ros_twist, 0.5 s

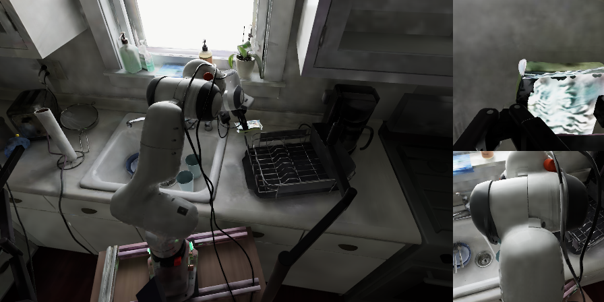R 581 -403 245, 2 -26 -96, 100 6 0, 62. Camera -383 -137 1094, 69 -12 -72, -17 -98 0

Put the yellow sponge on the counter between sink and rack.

twist: {linear: {x: 0.000, y: -0.002, z: -0.038}, angular: {x: 0.00, y: 0.00, z: 0.00}}
gripper: {position: 0.023}
